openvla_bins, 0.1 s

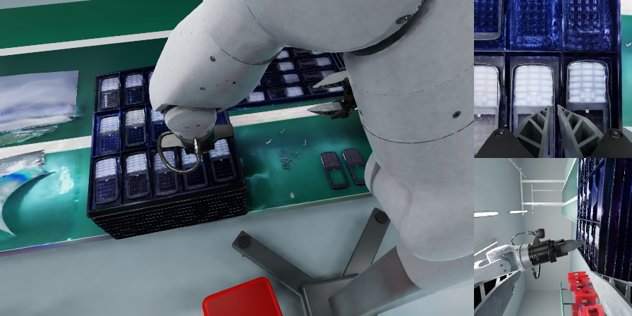R 170 -129 672, -98 16 -10, 1 56 83, 65. L -79 -8 692, -4 33 94, 98 -18 10, 8. Camera 762, -1 -56 -83

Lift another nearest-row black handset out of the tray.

128 128 128 128 128 128 205 124 129 127 128 128 128 22
